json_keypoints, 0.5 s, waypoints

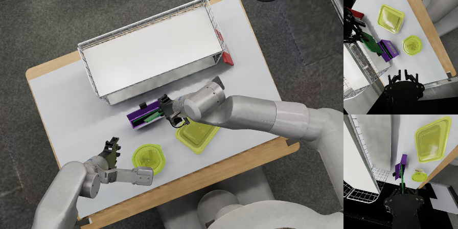R 386 70 203, 14 36 -92, -96 -16 -21, 4. L 332 239 192, 17 -30 -94, -83 47 -30, 13. Camera 285 88 1378, 7 -3 -100, -38 -92 0
{"right": {"points": [369.2, 26.6, 313.2, 397.3, 72.1, 205.2, 374.3, 68.2, 200.2]}, "left": {"points": [312.0, 275.4, 304.4, 318.4, 247.2, 186.8, 346.1, 231.7, 196.7]}}

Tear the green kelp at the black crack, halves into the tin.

{"right": {"points": [374.0, 48.6, 304.4, 397.0, 96.8, 196.5, 377.3, 95.0, 193.4]}, "left": {"points": [311.9, 275.3, 304.4, 318.8, 246.8, 187.0, 345.7, 231.8, 196.6]}}
